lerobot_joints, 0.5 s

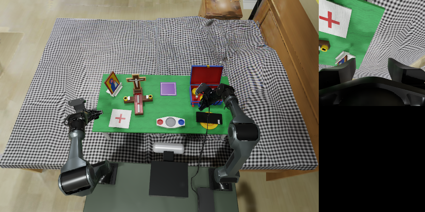R joints 3 108 -76 20 51 -60, 408 -216 402, 24 26 -93, -79 62 -3, 16. L joints 20 68 -42 2 39 -1, 264 397 460, 49 18 -85, -34 94 0, 61. Camera -138 21 1347, 47 1 -88, 5 -100 2
{"right_j1.pos": 2.8, "right_j2.pos": 107.9, "right_j3.pos": -76.4, "right_j4.pos": 19.6, "right_j5.pos": 51.5, "right_j6.pos": -59.9, "right_grip.pos": 18, "left_j1.pos": 20.4, "left_j2.pos": 68.0, "left_j3.pos": -41.9, "left_j4.pos": 2.0, "left_j5.pos": 38.5, "left_j6.pos": -0.8, "left_grip.pos": 71}

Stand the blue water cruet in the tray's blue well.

{"right_j1.pos": 11.1, "right_j2.pos": 107.5, "right_j3.pos": -72.1, "right_j4.pos": 24.1, "right_j5.pos": 55.2, "right_j6.pos": -78.3, "right_grip.pos": 10, "left_j1.pos": 20.4, "left_j2.pos": 68.0, "left_j3.pos": -41.9, "left_j4.pos": 2.0, "left_j5.pos": 38.5, "left_j6.pos": -0.8, "left_grip.pos": 72}
